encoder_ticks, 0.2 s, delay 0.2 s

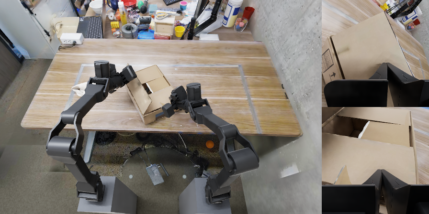R joints 15 96 53 8 -22 -15, 421 -71 122, 64 56 -53, 66 -75 0, 0. L joints -5 103 74 -3 23 -37, 505 136 184, 74 -46 -49, -1 -74 67, 0. Camera -83 -30 854, 53 1 -85, 2 -100 0
2218,3142,2648,2140,1800,1876,0,1988,3221,2888,2012,2311,1629,0

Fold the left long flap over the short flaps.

2219,3146,2656,2120,1805,1881,0,1942,3347,3089,1812,2291,1885,0
